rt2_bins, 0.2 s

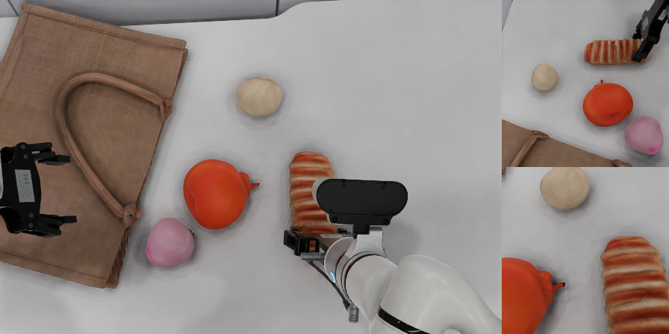R 342 -85 30, 42 12 -90, -7 -98 -16, 59. L 376 212 216, 17 -49 -86, -99 -7 -16, 59. Camera 159 19 932, 30 -2 -95, -7 -100 0

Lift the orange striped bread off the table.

0 129 128 129 128 128 129 0 128 128 128 128 128 128 0
